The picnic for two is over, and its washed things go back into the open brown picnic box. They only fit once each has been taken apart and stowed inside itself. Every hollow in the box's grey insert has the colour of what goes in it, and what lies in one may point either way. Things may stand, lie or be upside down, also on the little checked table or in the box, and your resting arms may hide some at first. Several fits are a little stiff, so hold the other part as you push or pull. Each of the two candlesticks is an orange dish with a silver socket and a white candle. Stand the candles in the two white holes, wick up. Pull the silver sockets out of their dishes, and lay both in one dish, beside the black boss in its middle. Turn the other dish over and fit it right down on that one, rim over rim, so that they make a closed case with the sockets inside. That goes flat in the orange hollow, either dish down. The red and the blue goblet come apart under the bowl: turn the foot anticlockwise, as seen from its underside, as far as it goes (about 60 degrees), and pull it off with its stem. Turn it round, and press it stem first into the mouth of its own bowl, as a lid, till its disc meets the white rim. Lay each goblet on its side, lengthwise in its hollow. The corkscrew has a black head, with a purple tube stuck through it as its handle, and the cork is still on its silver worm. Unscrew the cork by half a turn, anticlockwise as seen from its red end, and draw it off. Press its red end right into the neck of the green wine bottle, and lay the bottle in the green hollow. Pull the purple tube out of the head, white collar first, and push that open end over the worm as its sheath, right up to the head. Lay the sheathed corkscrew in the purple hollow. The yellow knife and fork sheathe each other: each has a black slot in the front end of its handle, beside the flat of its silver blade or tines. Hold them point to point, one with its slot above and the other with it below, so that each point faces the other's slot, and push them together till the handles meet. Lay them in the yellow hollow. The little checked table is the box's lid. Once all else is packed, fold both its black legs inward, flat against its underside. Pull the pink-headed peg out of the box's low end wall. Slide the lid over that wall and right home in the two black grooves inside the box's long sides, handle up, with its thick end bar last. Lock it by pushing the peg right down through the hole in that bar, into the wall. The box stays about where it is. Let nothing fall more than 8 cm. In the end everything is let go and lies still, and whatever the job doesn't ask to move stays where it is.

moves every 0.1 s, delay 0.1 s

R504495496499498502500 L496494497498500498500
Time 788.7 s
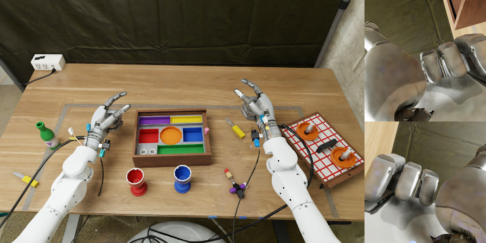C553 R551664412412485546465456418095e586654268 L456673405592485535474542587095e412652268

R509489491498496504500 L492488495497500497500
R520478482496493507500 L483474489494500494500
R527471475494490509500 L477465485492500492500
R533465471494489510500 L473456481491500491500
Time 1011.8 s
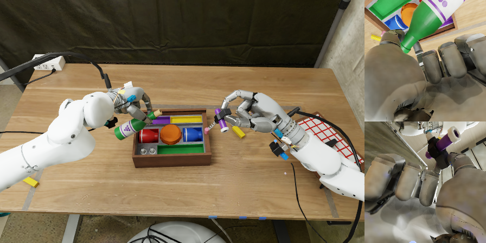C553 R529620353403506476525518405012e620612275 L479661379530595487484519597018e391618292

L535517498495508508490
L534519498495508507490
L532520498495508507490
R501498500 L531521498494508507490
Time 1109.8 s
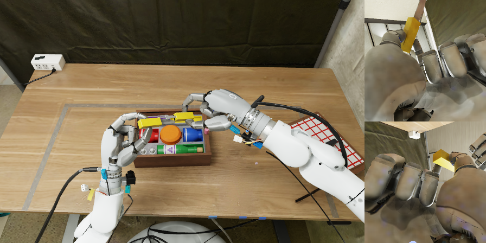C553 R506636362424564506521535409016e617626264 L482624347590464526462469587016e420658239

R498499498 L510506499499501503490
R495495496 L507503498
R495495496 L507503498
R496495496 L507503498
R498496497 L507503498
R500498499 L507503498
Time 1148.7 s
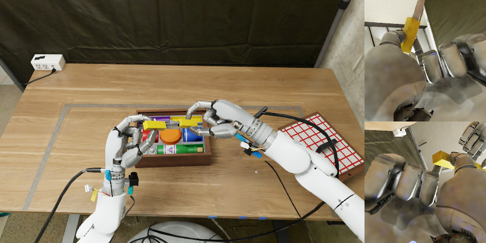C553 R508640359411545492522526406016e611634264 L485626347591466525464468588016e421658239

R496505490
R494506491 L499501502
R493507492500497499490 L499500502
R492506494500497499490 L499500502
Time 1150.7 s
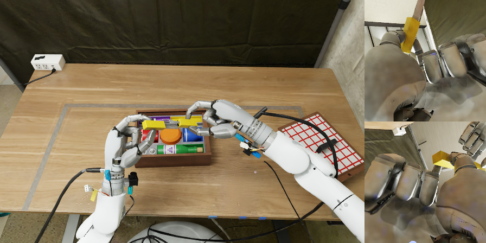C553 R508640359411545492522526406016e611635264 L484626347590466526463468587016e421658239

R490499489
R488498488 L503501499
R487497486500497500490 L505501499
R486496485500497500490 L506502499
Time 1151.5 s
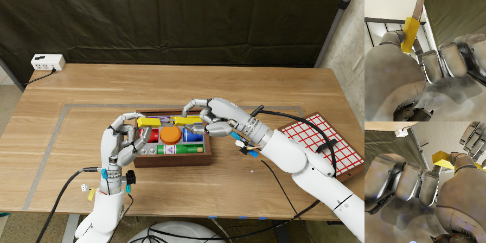C553 R505638359412547494520524405016e612634263 L481624348589464527461469586016e421658239

R500500500 L513508497499503504490
R498500498 L512508497499503504490
R496497497 L511505496500502503490
R496497497 L511505496500502503490
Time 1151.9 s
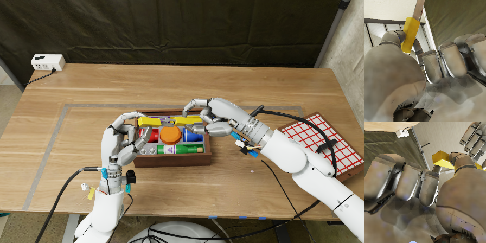C553 R505639360412547494520524405016e612634263 L482625348589465527461469587016e420658239

R497496496 L511505496500502502490
R497497496 L511505496500503503490
R499499497 L511505495500503503490
R501500498 L511505495500503503490
R503502499 L510505495500502502490
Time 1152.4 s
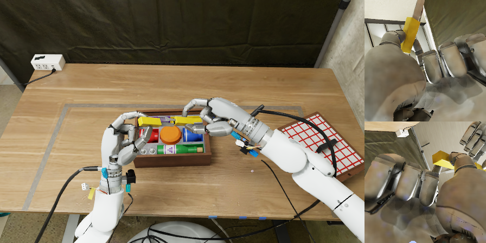C553 R506639360412547494520524405016e612634264 L482625348590465527461469587016e421658240

R502502500 L509505496500502502490
L508504496
L507503496
L507502496
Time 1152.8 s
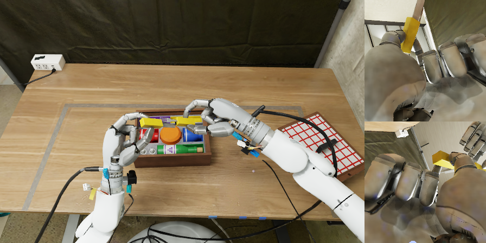C553 R506640360412547493520524405016e612634264 L483626348590465527462469587016e421658240

L507502496
L507503496
L507503496
L507502496
L507502496
L507502496
R501500500 L507502496
R503501501 L507502496
R504502501 L507502496
R504503502 L506502497
R504504503 L505501497
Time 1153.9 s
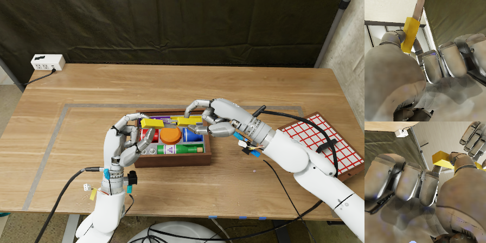C553 R507640360412546493521525405016e612634264 L484626348590466526463469587016e421658240

R504504503 L503501498
R503501505496501499490 L501497501497501500490
R503499507493502497490 L499493505493501499490
R501495506491501497490 L497490507491501497490
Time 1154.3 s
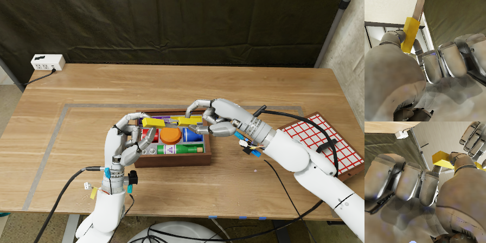C553 R508640360412546491521521405016e612634264 L484626349590467527463472589016e420658239

R500494505489500497490 L496488508490502497490
R500493505488500497490 L495487510489501497490
R499491504488500497490 L494485511488501497490
R498490504488500497490 L493484513487501496490
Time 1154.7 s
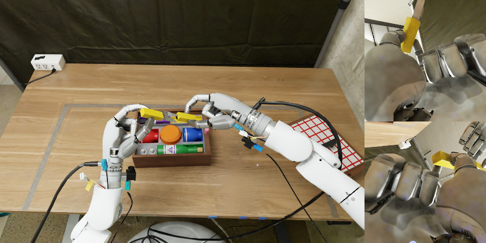C553 R507638362413546484521505402016e614630266 L483622354590468531464488593016e417656235

R498489503487500497490 L492484514487501496490
R498487502487500497490 L491484514488500496490
R497487502488500497490 L491485514488500496490
R497487501489499497490 L492486513489500497490
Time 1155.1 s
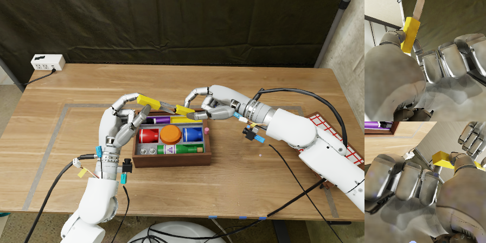C553 R506633364414545476519485403016e616625269 L481618360588469535466508594016e413654232

R497487501490500498490 L493486512489500497490
R498488501491500498490 L493487511491500497490
R497488499492499499490 L493488510492500498490
R499492500496500499490 L495491506496499499490
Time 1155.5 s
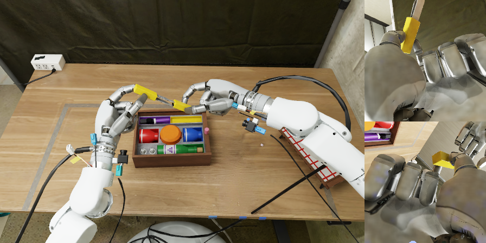C553 R505629365415542469519470407016e616622273 L479614364587471539467524591016e412653233

R500497500 L497493502
L498497501
R501502500 L499498501
R501502500 L499498500
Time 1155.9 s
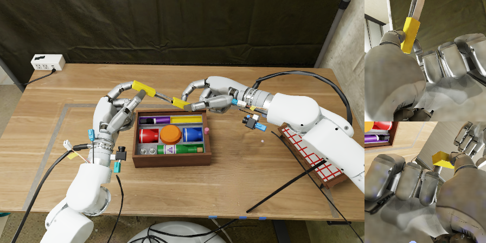C553 R505627365415542468519468407016e617621274 L478613365587472540467526591016e411653234

R501502500 L499498500
R501502500 L499499500
R501502500 L499499500
R501502500
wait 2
R500503500500501501490
R500504500500502502490
R499506499499503503490
R499506499499503503490
R499504498
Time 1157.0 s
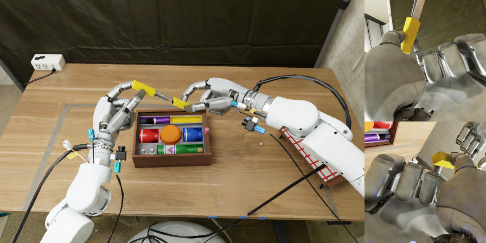C553 R505629365413540471516468407016e617622272 L478613365587472540467526590016e411653234

R499502498
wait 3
R499498500
R498497500
R498498500
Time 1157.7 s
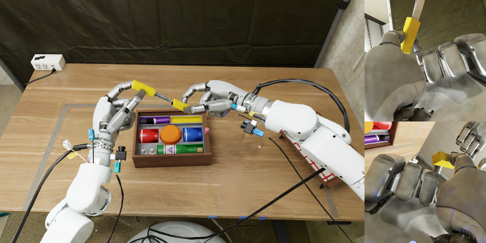C553 R505629365412539472516468407016e617623271 L478613365587472540466526590016e411653234

R498498501
R498498501
R498498500
R497498500
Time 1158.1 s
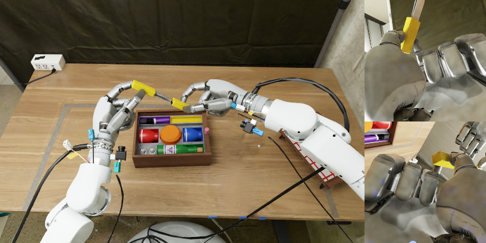C553 R504628365412539472516468407016e617623272 L478613365587472540466526590016e411653234

R497498500
R496498501
R495497500
R494496500
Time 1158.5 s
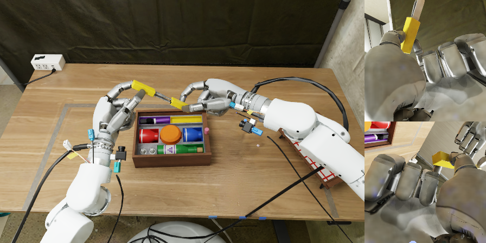C553 R503628365412539472516468407016e616623272 L478613365587472540466526590016e411653234

R493495500
R494496501
R494496500
R493496500
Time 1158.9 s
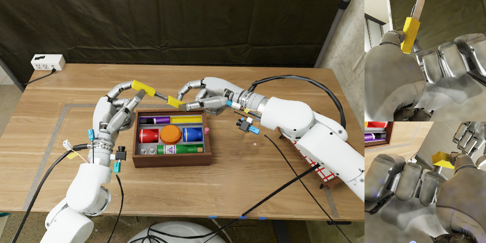C553 R502627365412539472516468407016e616623274 L478613365587472540466526590016e411653234

R494496500
R493496500
R493495500
R493495500
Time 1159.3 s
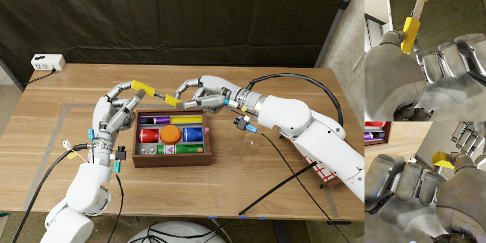C553 R500625365412539472516468407016e615624275 L478613365587472541466526590016e411653234

R493496500
R493495500
R494496500
R494496500
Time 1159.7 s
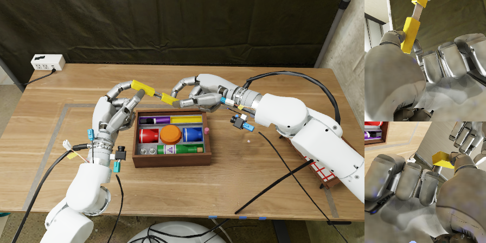C553 R497624365412539472516468407016e614624277 L478613365587472541466526590016e411653234

R493495500
R493496500
R493495500
R493495500
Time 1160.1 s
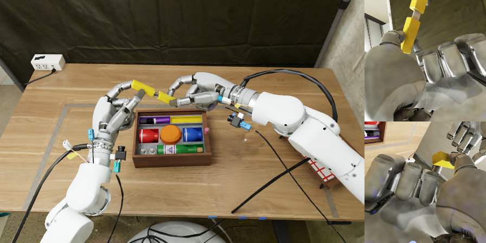C553 R495623365412539472516468407016e613625278 L478613365587472541466526590016e411653234

R494496500
R494496500
R493495500
R494495500
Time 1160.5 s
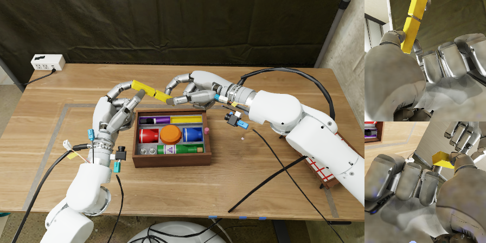C553 R494621365412539472516468407016e612625280 L478613365587472541466526590016e411653234

R496497500
R500500500
hold
hold
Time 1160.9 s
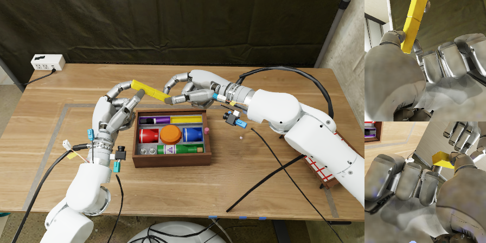C553 R493621365412539472516468407016e612625280 L478613365587472541466526590016e411653234

hold
hold
L500500500500500500522
L500500500500500500522
L500500500500500500515
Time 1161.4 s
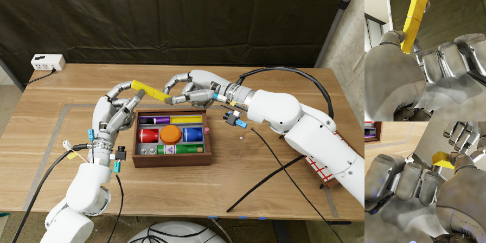C553 R493621365412539472516468407016e612625280 L478613365587472540467526590023e411653234

L498499501
L498499501
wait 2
L495501499
L492502497
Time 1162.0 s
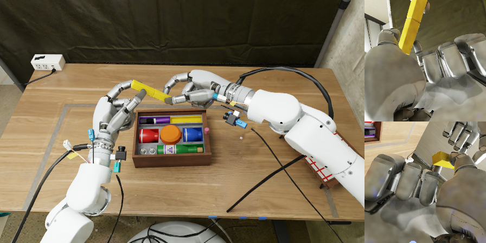C553 R493621365412539472516468407016e612625280 L478613365587472540466526590031e411653233

R500502502500500499490 L487505494
R501504503501500498490 L483508491
R505514509504501496490 L481508492
R508522515507501494490 L481508494
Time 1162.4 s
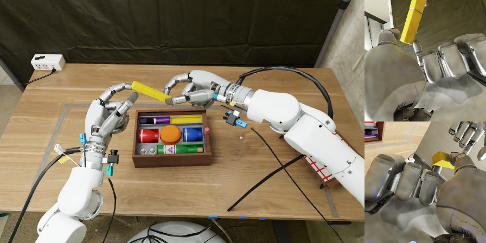C553 R493622366413541473515469406016e611625281 L472614363587471540467526591031e409652230

R510530518507501492490 L481505497
R510532519507501492490 L481504499
R510529518508501493490 L482503500
R510529518508502493490 L484503500
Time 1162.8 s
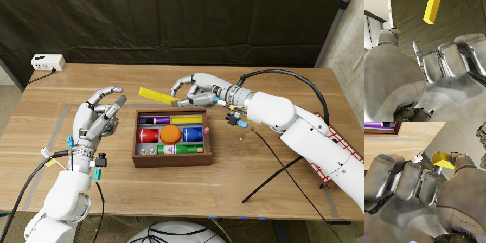C553 R497633373418553479511479403016e611626281 L465614362587471540467526591031e407649226

R510529518507502492490 L486503500
R509529518507501492490 L488502500
R509528519508501493490 L493502500
R509528519508501493490 L497502499
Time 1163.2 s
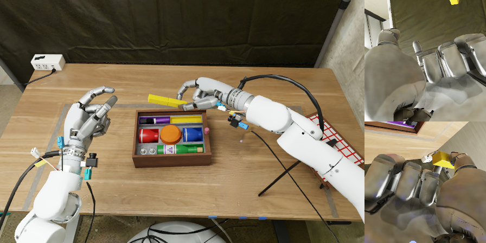C553 R502645381424564487507489401016e610627281 L460615362587471541466526590031e405648224

R509528519507501493490 L500502499
R508527519508501493490
R509528520508501493490
R508528518508501493490
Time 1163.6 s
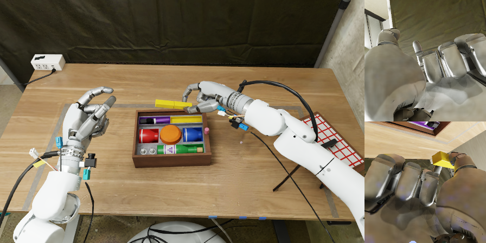C553 R506657388431572496505500400016e607629283 L460615362587471541466526590031e405647224

R509528519508502492490
R508528519508502492490
R508527519508501493490
R508527519508501493490
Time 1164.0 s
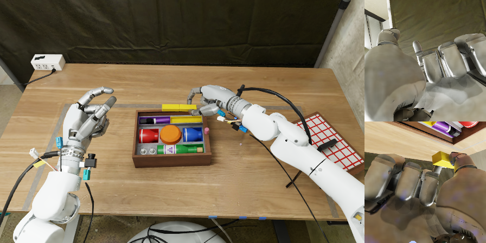C553 R510669396440580507504511401016e604632285 L460615362587472541466526590031e405647224

R509528520508501493490
R508527518507501493490
R504516511504501496490
R502512509504500497490
